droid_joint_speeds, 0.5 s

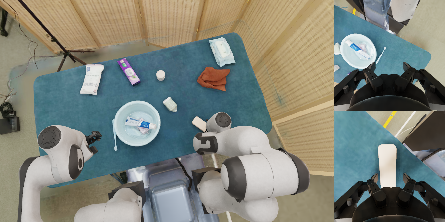R joints -8 1 0 -173 -2 174 87, 295 -290 31, 0 0 -100, -66 75 -1, 76. L joints -5 -46 15 -158 11 113 108, 304 309 294, 1 0 -100, -47 88 0, 85. Camera 169 -19 1227, 23 -4 -97, -19 -98 0

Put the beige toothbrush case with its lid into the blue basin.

[0.00, 0.00, 0.00, 0.00, 0.00, 0.00, 0.00, 0.11, 0.00, 0.00, 0.00, 0.00, 0.00, 0.00, 0.00, 0.00]
